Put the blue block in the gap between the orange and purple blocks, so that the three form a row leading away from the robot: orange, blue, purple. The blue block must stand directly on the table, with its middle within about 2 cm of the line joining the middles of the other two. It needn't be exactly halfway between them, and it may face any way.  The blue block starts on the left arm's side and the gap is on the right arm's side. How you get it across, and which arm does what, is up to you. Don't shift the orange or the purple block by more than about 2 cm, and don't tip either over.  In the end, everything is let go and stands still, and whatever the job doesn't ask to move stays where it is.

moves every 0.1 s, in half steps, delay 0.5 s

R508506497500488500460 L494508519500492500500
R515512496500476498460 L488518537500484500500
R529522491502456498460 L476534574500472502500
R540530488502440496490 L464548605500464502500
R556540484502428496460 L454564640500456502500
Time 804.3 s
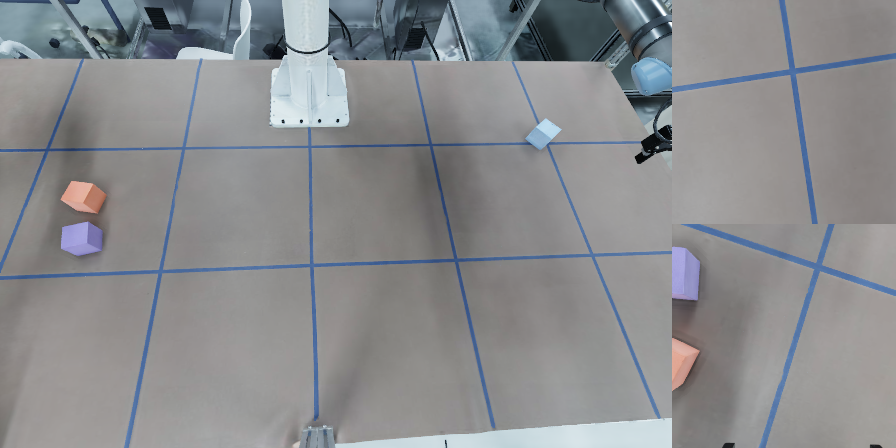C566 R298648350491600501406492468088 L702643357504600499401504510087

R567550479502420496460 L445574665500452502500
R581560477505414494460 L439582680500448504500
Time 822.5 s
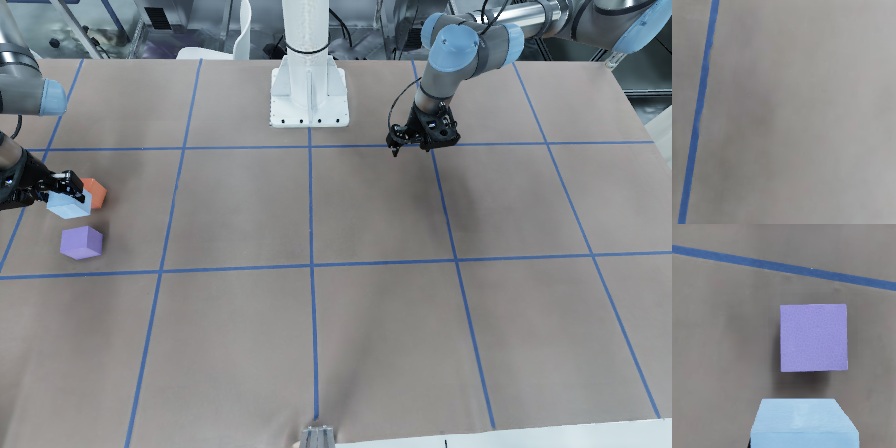C566 R347674342500600500402500480057 L562667379500600500402500480087

hold
R497504492
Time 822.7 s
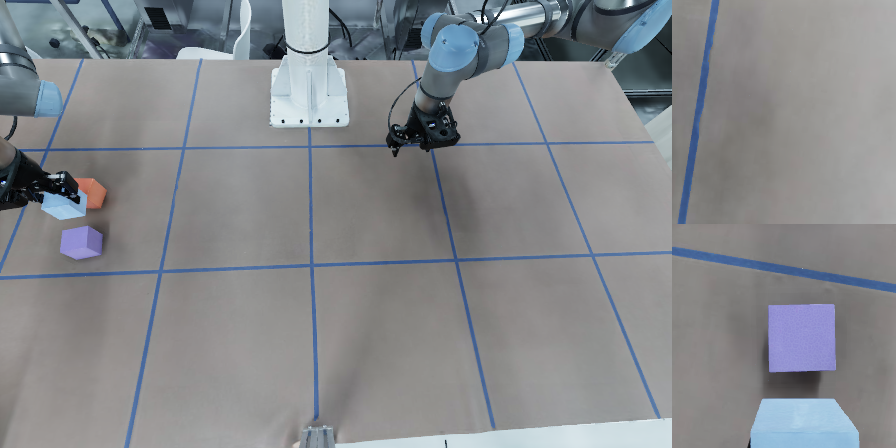C566 R346674342500600500402500480057 L562667379500600500402500480087

R494508485500498500490
R494520485
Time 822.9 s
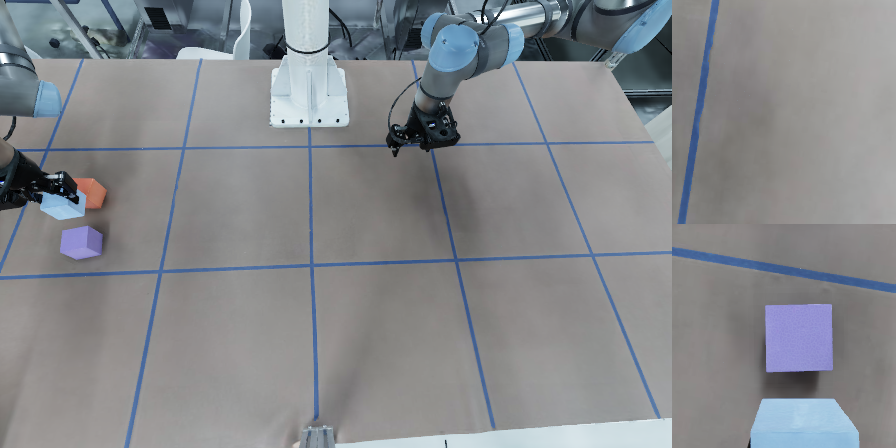C566 R346674342500600500402500480057 L562667379500600500402500480087

R495528487
R499544492
R500558496
R502570498
R502576498
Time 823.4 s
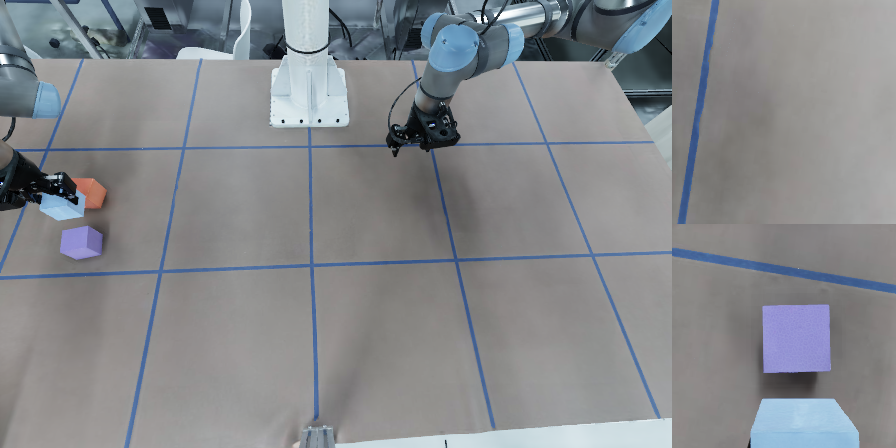C566 R345675341500600500402500480057 L562667379500600500402500480087

R502576500
R502574500
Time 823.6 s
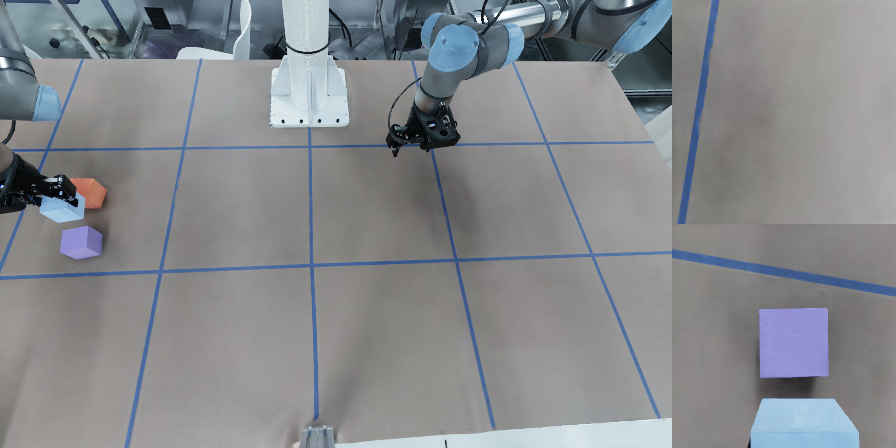C566 R345677340500600500402500480057 L562667379500600500402500480087

R502564500
R502554500
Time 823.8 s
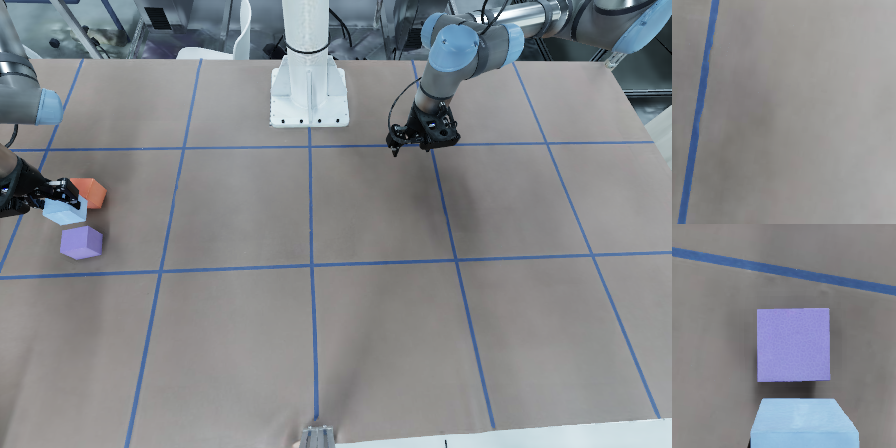C566 R345681340500600500402500480057 L562667379500600500402500480087

R502538498
R502524498
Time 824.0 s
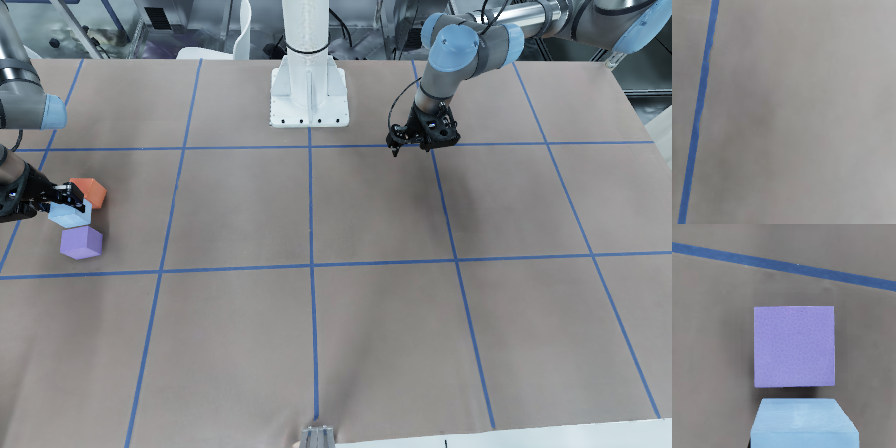C566 R345685340500600500402500480057 L562667379500600500402500480087

R502514498
R502508498
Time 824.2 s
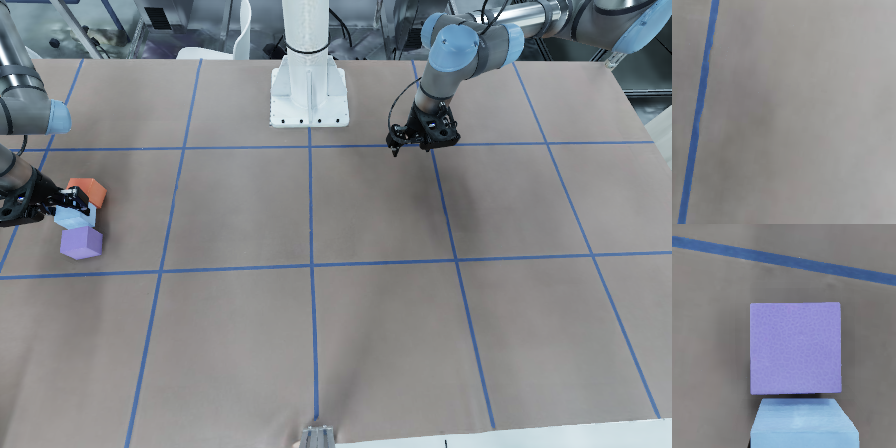C566 R345689340500600500402500480057 L562667379500600500402500480087

R502504500
hold
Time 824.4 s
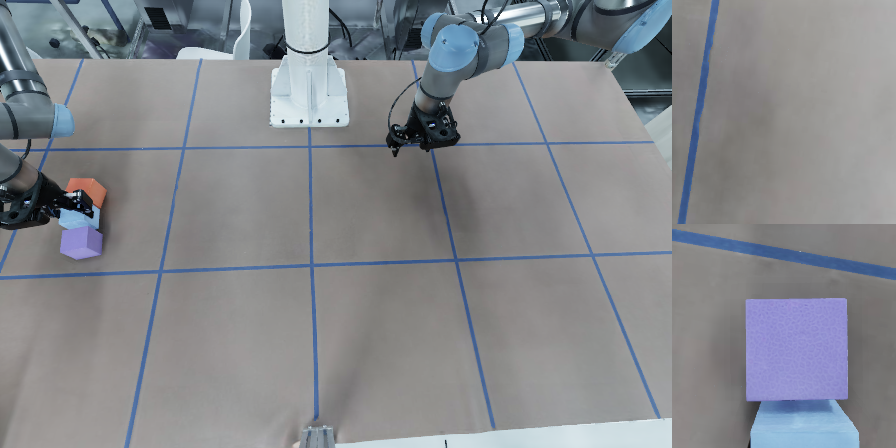C566 R345692340500600500402500480057 L562667379500600500402500480087

hold
R502498500500500500531
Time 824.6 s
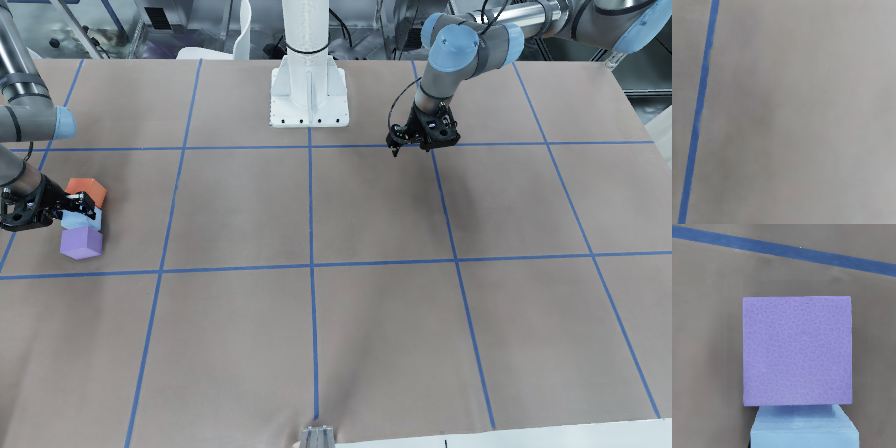C566 R345694340500600500402500480057 L562667379500600500402500480087

R502498500500500500531
R502482500500500500531
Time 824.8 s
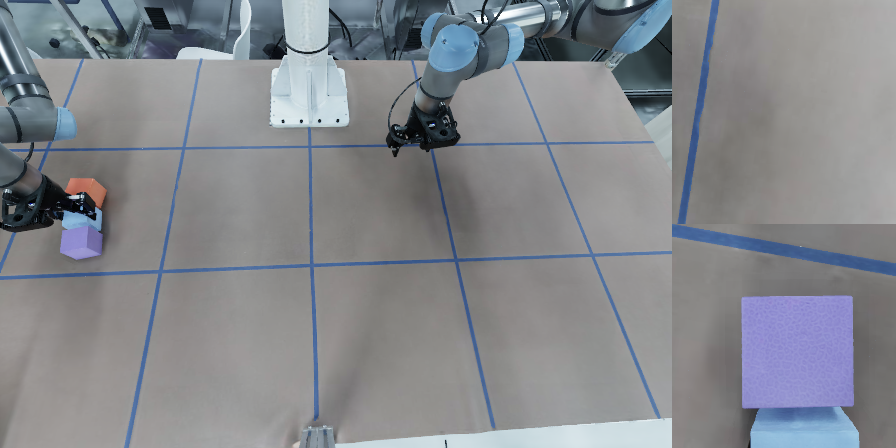C566 R345694340500600500402500480057 L562667379500600500402500480087

R502466500500500500531
R502430500500500500524
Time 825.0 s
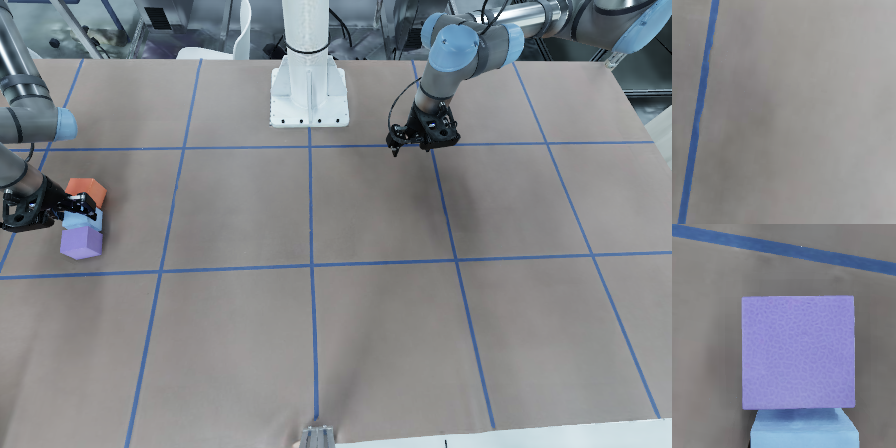C566 R345694340500600500402500479057 L562667379500600500402500480087

R498400500500500500509
R498378500
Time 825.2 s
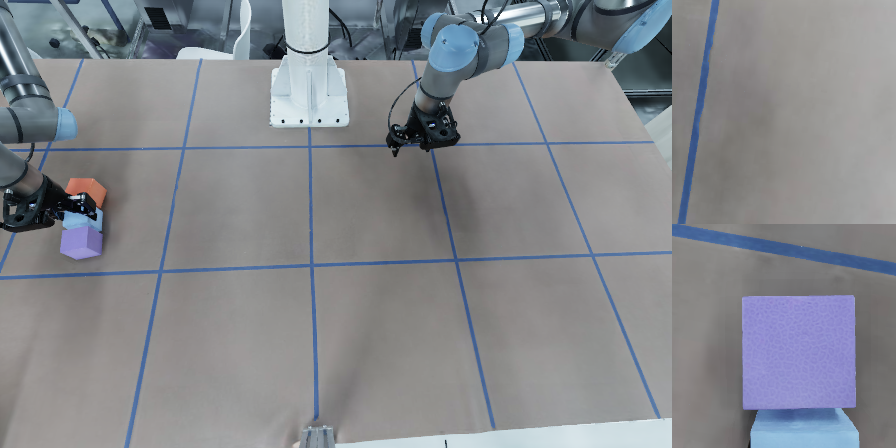C566 R345694340500600500402500479061 L562667379500600500402500480087

R498366500
R500374502
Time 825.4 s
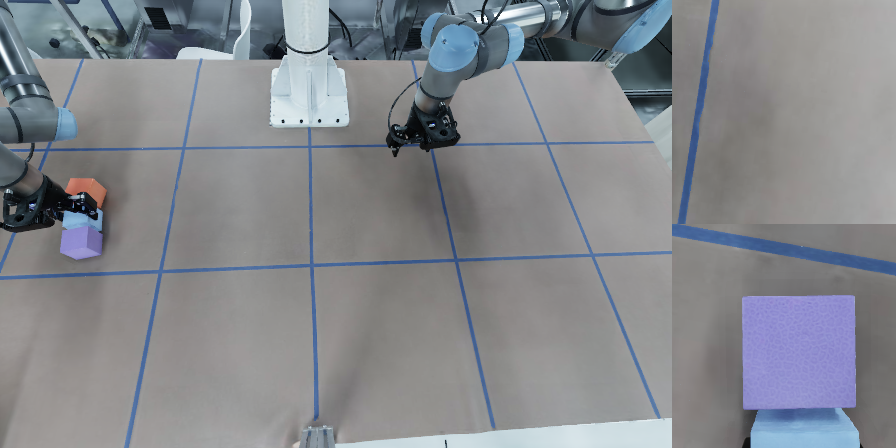C566 R345694340500600500402500479079 L562667379500600500402500480087

R500386502
R500418502
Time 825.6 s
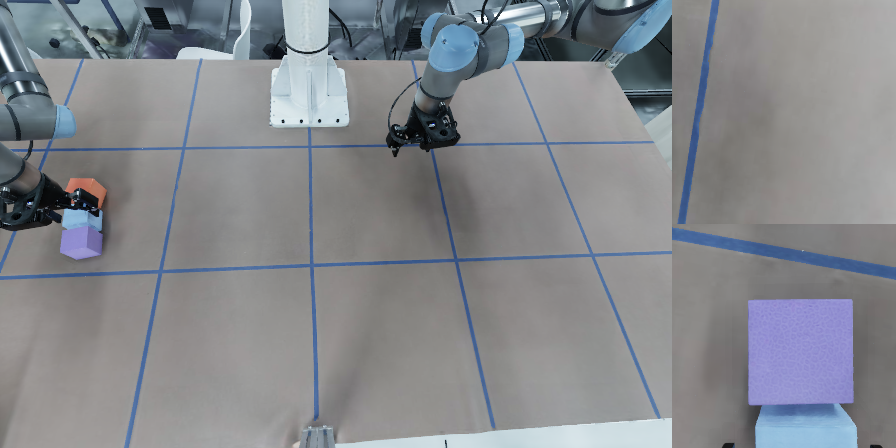C566 R345688340500600500402500479088 L562667379500600500402500480087

R500446502
R498470502
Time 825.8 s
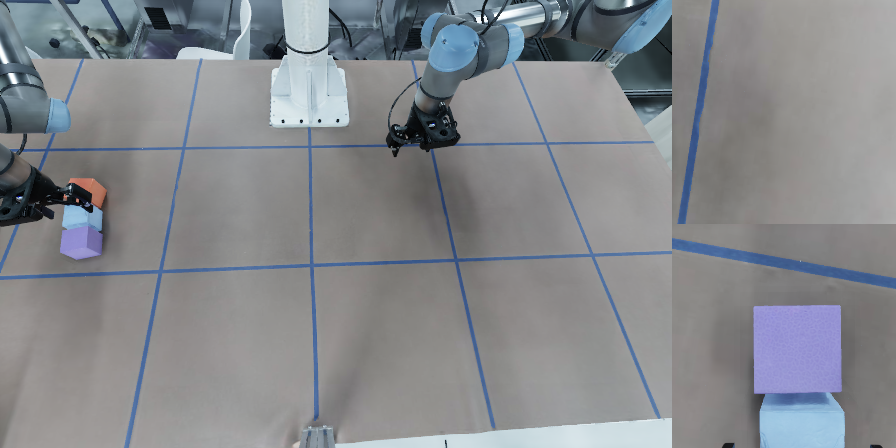C566 R345682340500600500402500479088 L562667379500600500402500480087

R498484502
R498492500
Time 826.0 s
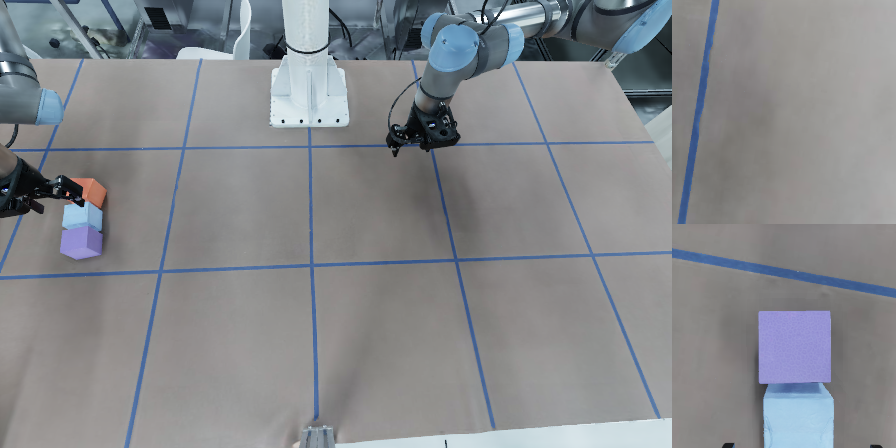C566 R345673340500600500402500479088 L562667379500600500402500480087

hold
hold
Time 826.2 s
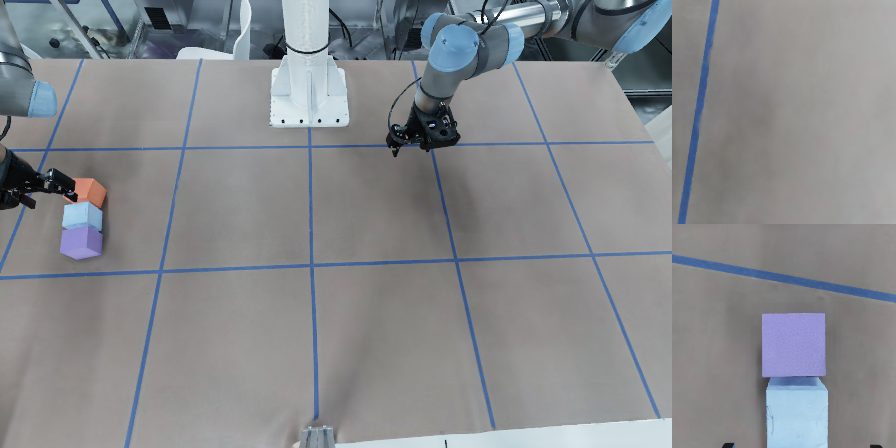C566 R345669340500600500402500479088 L562667379500600500402500480087

hold
hold
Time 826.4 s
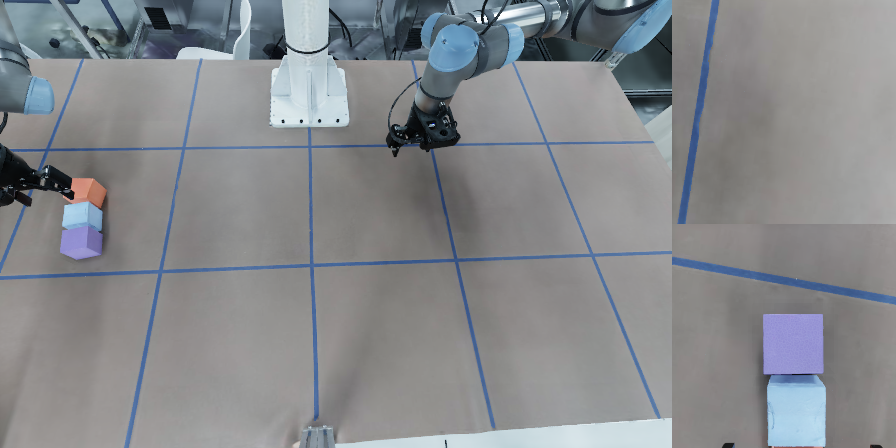C566 R345668340500600500402500479088 L562667379500600500402500480087

hold
hold
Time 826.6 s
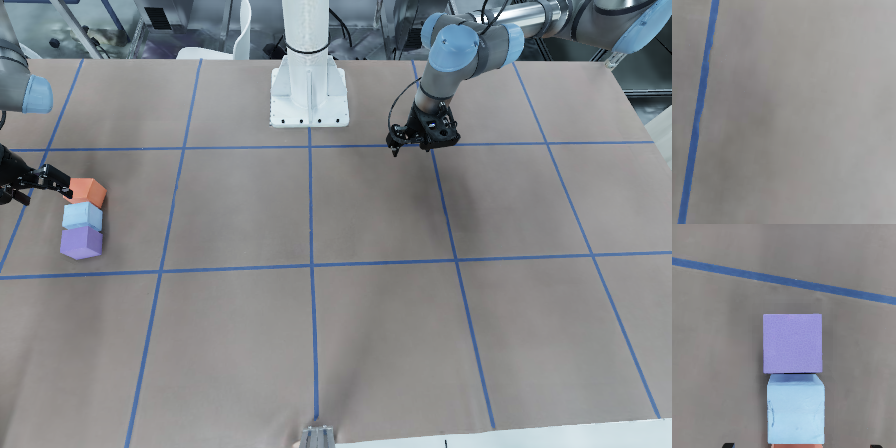C566 R345668340500600500402500479088 L562667379500600500402500480087

hold
hold
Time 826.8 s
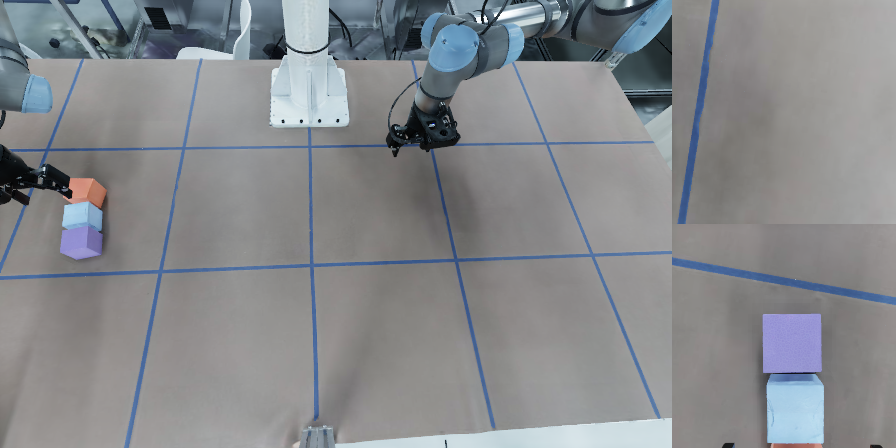C566 R345668340500600500402500479088 L562667379500600500402500480087

hold
hold
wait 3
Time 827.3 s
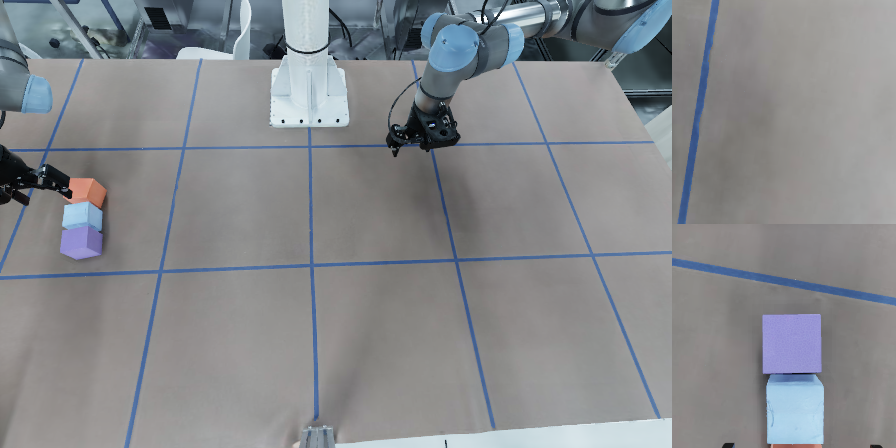C566 R345668340500600500402500479088 L562667379500600500402500480087

hold
hold
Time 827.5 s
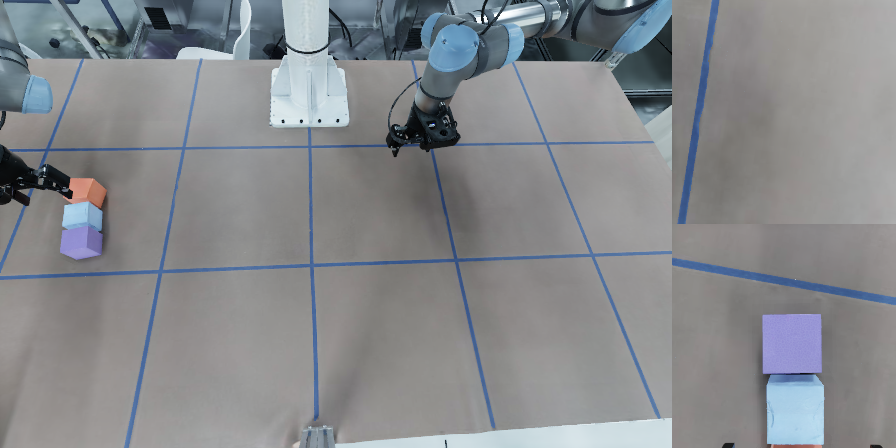C566 R345668340500600500402500479088 L562667379500600500402500480087

done
